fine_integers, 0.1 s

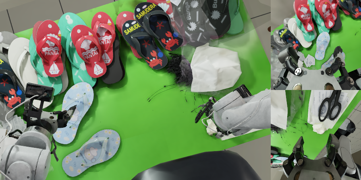R 217 -242 68, -1 -2 -100, -94 -33 1, 82. L 392 232 197, 64 -22 -74, -41 -91 -9, 119. Camera 217 28 1181, 15 -4 -99, -26 -96 0
21723,-24212,6757,25482,-18029,100,8217,39227,23234,19679,27880,-6503,11031,11866

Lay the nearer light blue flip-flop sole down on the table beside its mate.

24830,-22253,8877,27253,-15089,924,9870,33811,22347,16440,27715,-10009,8391,11168
